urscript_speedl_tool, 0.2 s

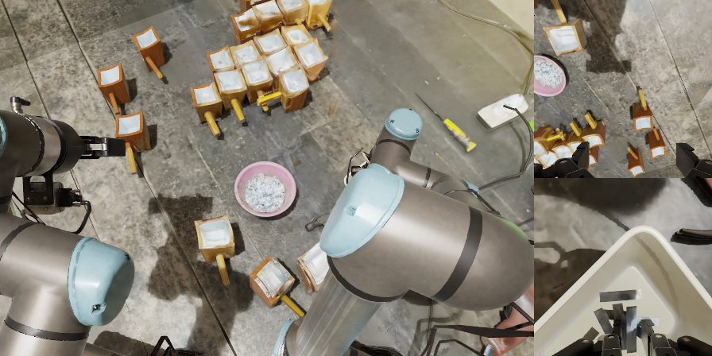R 310 1004 483, 0 100 0, -99 0 11, 24. L -286 581 345, -1 87 50, -100 0 -2, 88. Camera 1024, 2 89 45, 100 -2 0

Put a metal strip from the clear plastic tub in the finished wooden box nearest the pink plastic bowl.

speedl(in_tool([-0.001, -0.001, -0.006, 0.00, 0.00, 0.00]), a=5) # right
rq_move(186) # right
speedl(in_tool([0.000, 0.000, 0.000, 0.00, 0.00, 0.00]), a=5) # left
rq_move(0) # left
